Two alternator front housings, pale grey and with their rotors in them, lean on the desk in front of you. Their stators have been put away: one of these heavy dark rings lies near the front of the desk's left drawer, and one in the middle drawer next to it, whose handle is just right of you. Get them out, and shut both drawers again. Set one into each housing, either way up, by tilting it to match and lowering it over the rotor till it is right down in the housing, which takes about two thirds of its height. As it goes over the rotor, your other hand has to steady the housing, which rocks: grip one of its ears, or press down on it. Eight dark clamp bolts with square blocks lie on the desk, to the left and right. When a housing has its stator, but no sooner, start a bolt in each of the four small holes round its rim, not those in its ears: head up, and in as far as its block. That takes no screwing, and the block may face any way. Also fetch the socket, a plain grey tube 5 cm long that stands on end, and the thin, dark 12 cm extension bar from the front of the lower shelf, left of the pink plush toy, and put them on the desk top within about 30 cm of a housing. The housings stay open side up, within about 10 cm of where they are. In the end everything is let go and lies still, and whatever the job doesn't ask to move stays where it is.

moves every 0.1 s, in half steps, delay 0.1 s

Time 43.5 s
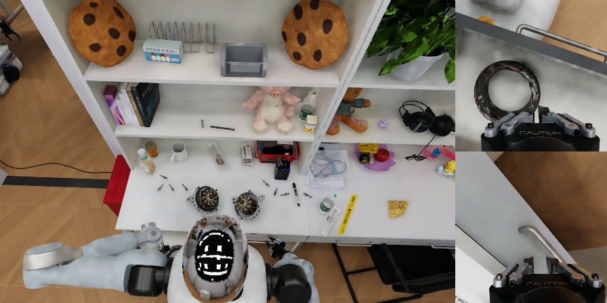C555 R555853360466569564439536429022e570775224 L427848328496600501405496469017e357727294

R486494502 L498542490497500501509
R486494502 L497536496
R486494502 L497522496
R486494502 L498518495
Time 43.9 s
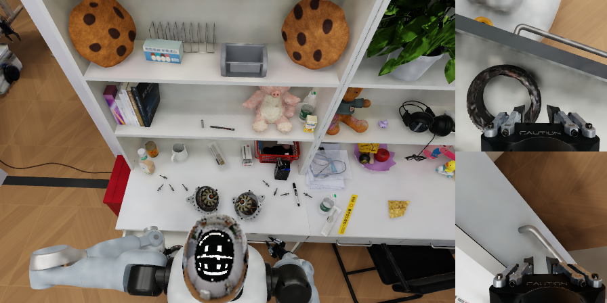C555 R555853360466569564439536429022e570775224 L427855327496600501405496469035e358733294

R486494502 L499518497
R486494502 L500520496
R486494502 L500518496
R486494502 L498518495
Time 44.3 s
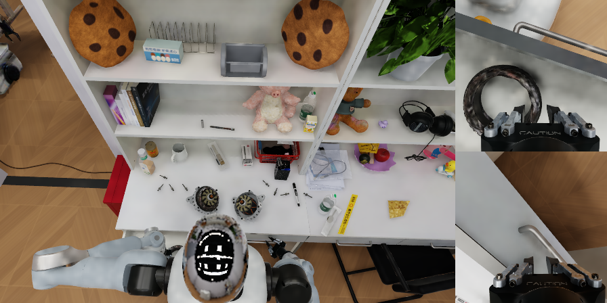C555 R555853360466569564439536429022e570775224 L427858327495600501405496469035e359735294

R486494502 L497518496
R486494502 L497516496
R486494502 L500510496
R486494502 L500504496
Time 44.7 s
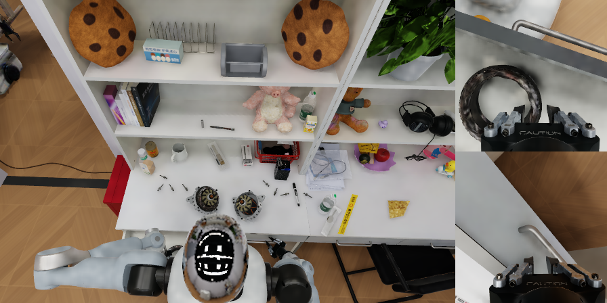C555 R555853360466569564439536429022e570775224 L427860327496600501405496469035e359737294

R486494502 L499502497
R486494502 L499502497
R486494502 L499502497
R486494502 L499502497
R486494502
R486494502
R486494502
R486494502 L498502499500500500465
R486494502 L500500500500500500465
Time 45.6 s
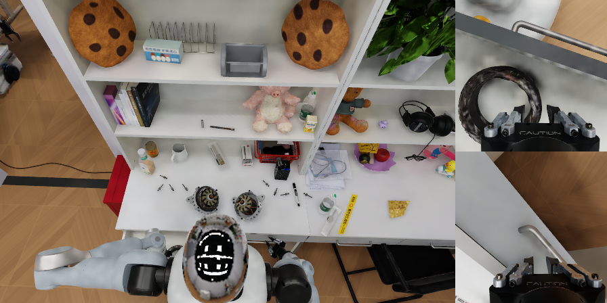C555 R555853360466569564439536429022e570775224 L427861327495600500405496469029e359737294

R486494502 L500500500500500500477
R486494502 L501500503500500500486
R486494502 L501500503500500500487
R486494502 L502500501500500500487
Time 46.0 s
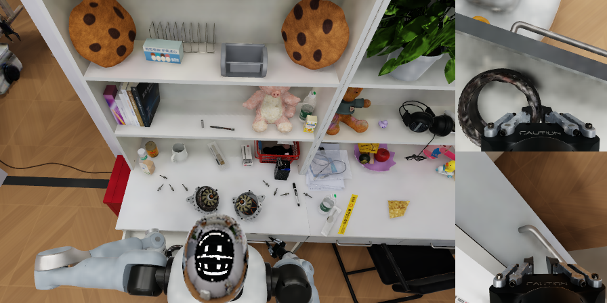C555 R555853360466569564439536429022e570774224 L427861326495600500405495469014e359737294

R486494502
R486494502
R486494502
R486494502
R486494502
R486494502
R486494502
R486494502
R486484484502496501508 L500492500
R485472466502496501508 L500484500
R483452463500496500506 L501468503
R480440463 L504456506
R481424480503494499500 L506438510
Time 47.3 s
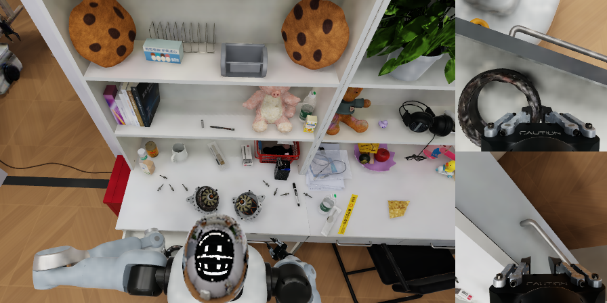C555 R555845356467568565439537430029e570769219 L426858325495600498405494469014e359735294

R481422489505492494500 L505426507
R481440502511488487500e496480485 L508420511
R481458511514484485500e502490492 L512420512504502497490
R481476515515486483500 L523426520504502495490
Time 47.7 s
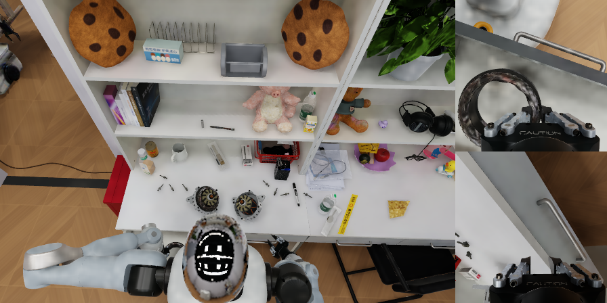C555 R555832356469566568445546430029e570764215 L427845326495600498405495468014e357726294

R481484515515484483500 L532430527505502494490
R475490514514484485500 L542438536505504489490
R480494517515484483500 L545444540504504491490
R477498515514484485500e531496509 L548450543506504492490
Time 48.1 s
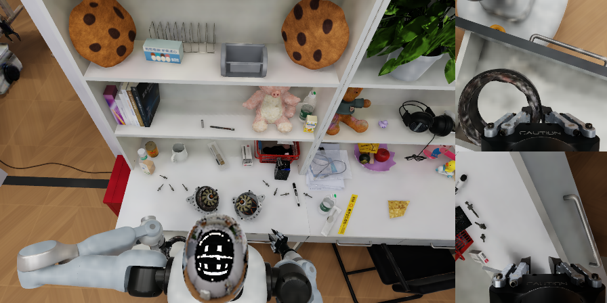C555 R555827361473561574459562434029e571764216 L432833330500600499405499469014e357722294

R480500514514484485500e532498511 L556450545506504487490
R478502514513484482500 L555450543505504489490
R480504514513484482500 L551452545505504489490
R479502516514484485500 L554452544506504487490
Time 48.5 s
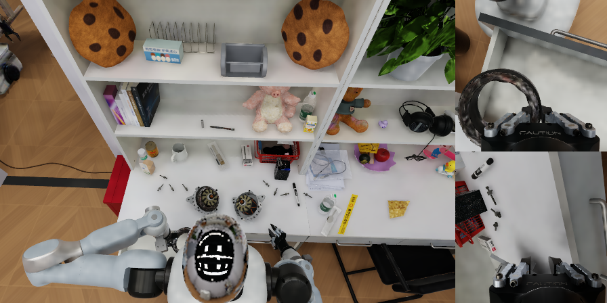C555 R554825366474555580474575440029e576765218 L442824338506600501405506470014e358728297

R481502515512484484500 L549452546505502489490
R480502514512484484500 L548454548505502489490
R479502516513484482500 L552454548505504489490
R480506514513486482500 L552458548505504489490
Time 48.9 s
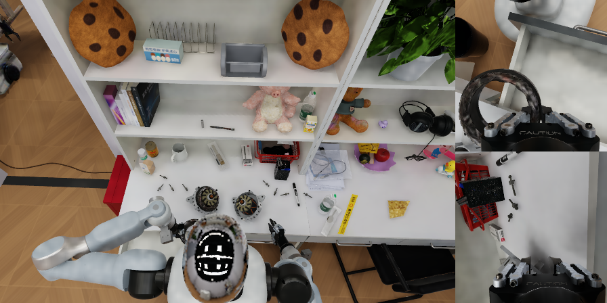C555 R553823371474548584490585448029e578767221 L452816345513599502405513472015e360736302

R480504514512486484500 L554460549506502487490
R480504514512484484500 L554466549506502487490
R480502517513484482500 L556468550506502487490e519516552
R481506515513486482500 L558472551504502487490e519506556
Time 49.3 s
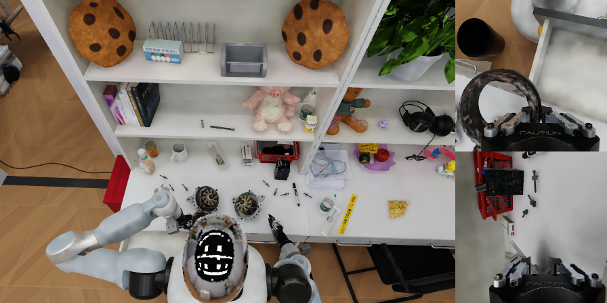C555 R552821376473541587506591459029e581770225 L462809354521598503406521474015e365745310

R481506515513486482500 L558478551503502488490
R481508515513484482500 L559484547503502488490
R483506516513484482500 L561484548504502487490e524508547
R484508514511486481500 L560488550504502487490e521498548
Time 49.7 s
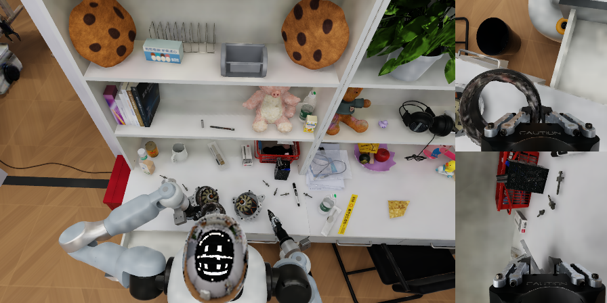C555 R551820381470533590522594473029e585772229 L474806363529596504407529476015e370749320

R483506516513486482500 L558492551504502487490
R483506516513486482500 L559496549504504487490
R485508517511486481500 L560494550504502487490
R484512505504490491500 L540490533504500491490e513492529
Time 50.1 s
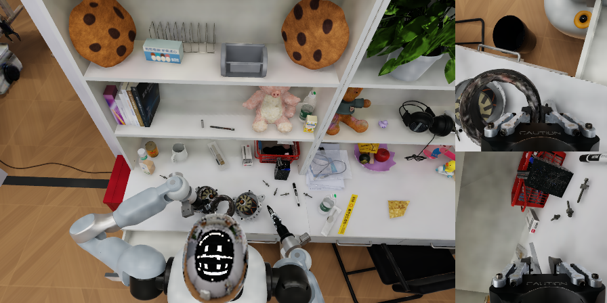C555 R551819386467526591537592487029e588774234 L485807372537593505410537479015e375751329

R485512504504492491500 L535490528504502491490e509484527
R482512505506490487500 L533492532502502492490
R484510505505490489500 L540492533503502490490
R485512499501494494500 L528488520504500493490
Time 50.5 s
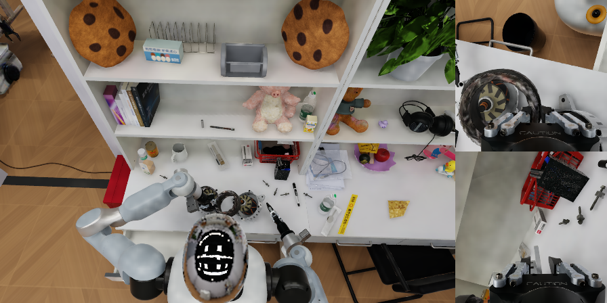C555 R551818389464522591545589496029e591775238 L491807377541591506411541480015e378751334

R486514497500494496500 L522488518503500495490
R484514497501494494500 L524490519504502493490e505490516
R487514498501494494500 L524488519504502493490e505488516
R484512497500494496500 L518488518
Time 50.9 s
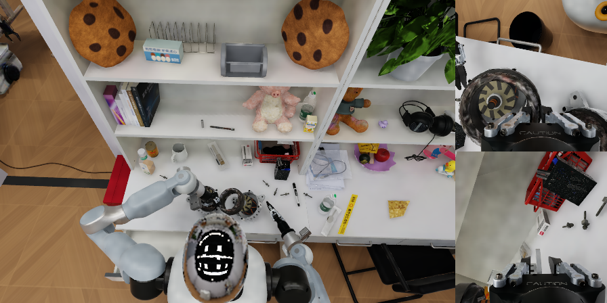C555 R551818391463520591549587501029e592776240 L495807380544590506413544481015e381752336

R487514496500494496500 L517488515503500495490
R485514495500494496500 L520486514504502493490
R487516496500496496500 L520488514503502495490
R484514497500496496500 L520488514
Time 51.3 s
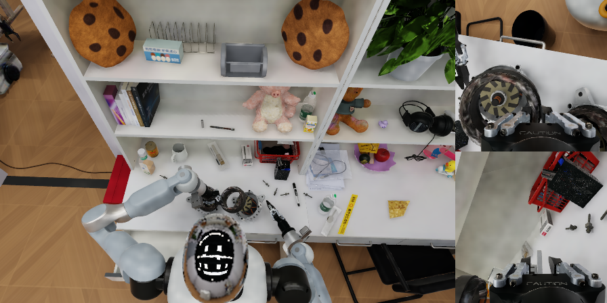C555 R551817392462518591551586504029e593776242 L497808382545589506413546481015e382752338

R484516492 L515486510
R485514490 L510486507
R486516488 L506486505e495490502
R486516488 L506486505e495490502
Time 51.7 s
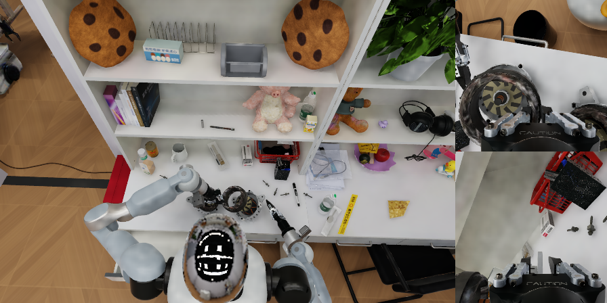C555 R551817392461518591552585506029e593777242 L499808383546589506413546481015e383752339

R485516490 L506484505503500495490
R490510493 L506486505
R495506496 L505488504
R496502498 L504492500
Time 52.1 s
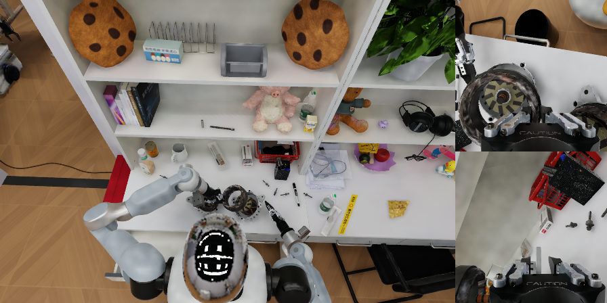C555 R549819391461519590552585505029e593776242 L499807384547588507414547482015e383752339

L504494502
L502496501
hold
hold
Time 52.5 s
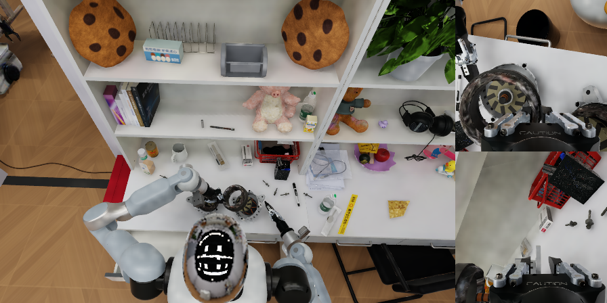C555 R549819391461519590552585505029e593777243 L500806384547588507414548482015e383751339

hold
R497502516
R495502529
R496502531
R498504517
R497504514
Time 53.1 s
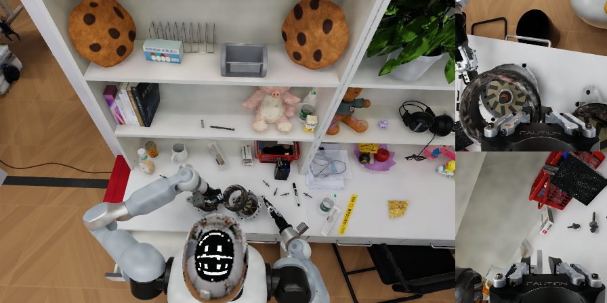C555 R548819396460519590553585505029e593779246 L500806384547588507414548482015e382751339

R496506513
R495504515
R496506513
R496506513
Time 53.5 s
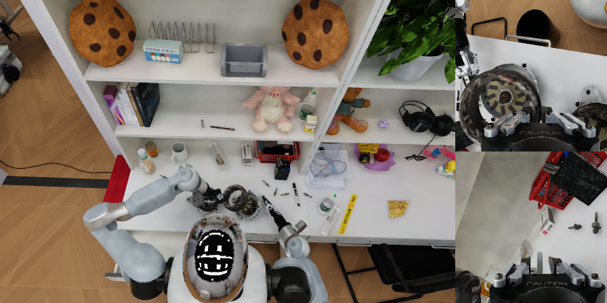C555 R547820398460519590553585505029e592781248 L500806384547588507414548482015e382751339

R496506513
R497504512
R499502506
hold
